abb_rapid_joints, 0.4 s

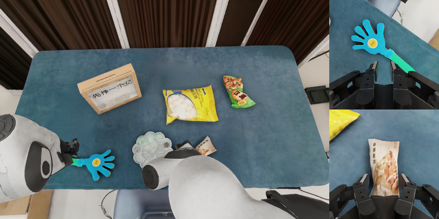R joints 59 19 -28 -150 -68 150 108, 370 -128 23, 32 -49 -81, -83 -56 1, 58. L joints 17 -20 -5 -163 -3 144 118, 350 329 167, 1 0 -100, -52 85 0, 22. Camera 210 -23 892, 39 2 -92, -1 -100 -2
T_ROB_R: MoveAbsJ [58.6,19.3,-27.5,-150.1,-67.6,150.3,108.2], vmax, fine, tool0;
T_ROB_R: g_MoveTo 57.5;
T_ROB_L: MoveAbsJ [16.7,-19.6,-4.6,-162.8,-2.6,143.8,118.3], vmax, fine, tool0;
T_ROB_L: g_MoveTo 22.2;

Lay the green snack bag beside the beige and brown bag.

T_ROB_R: MoveAbsJ [58.6,17.1,-27.6,-150.8,-66.7,149.0,106.6], vmax, fine, tool0;
T_ROB_R: g_MoveTo 65.7;
T_ROB_L: g_MoveTo 22.0;
